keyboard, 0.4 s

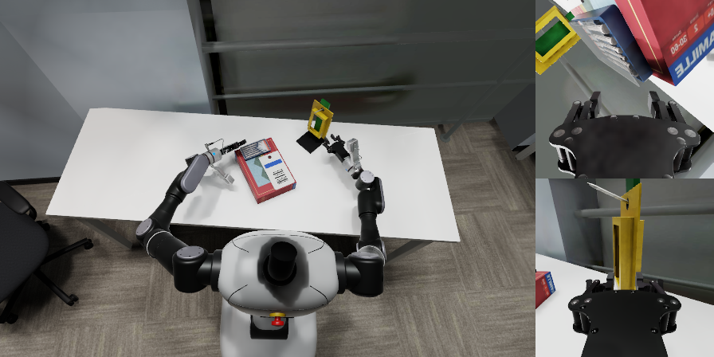R 306 1135 788, -50 1 87, 87 2 50, 28. L -103 1151 768, 66 36 66, -65 71 26, 53. Camera 1258, 2 89 45, 100 -2 0

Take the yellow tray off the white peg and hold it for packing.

R> d10 r2 w11 q2 L> d13 f6 w7 k1 e9 j10 x1
